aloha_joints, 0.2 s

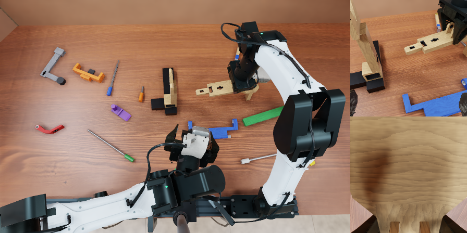R joints 8 121 99 -67 -3 89, 406 -187 85, 0 4 -100, -99 -16 -1, 48. L joints -77 78 40 -7 -55 -36, 212 -24 181, 90 -20 -40, -23 -97 -4, 94. Camera 62 30 787, 31 0 -95, -1 -100 0
[-1.339, 1.353, 0.705, -0.119, -0.964, -0.623, 1.00, 0.137, 2.117, 1.730, -1.169, -0.045, 1.545, 0.51]

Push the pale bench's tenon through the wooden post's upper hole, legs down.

[-1.347, 1.362, 0.728, -0.126, -0.990, -0.638, 1.00, 0.196, 2.068, 1.657, -1.148, -0.094, 1.677, 0.38]
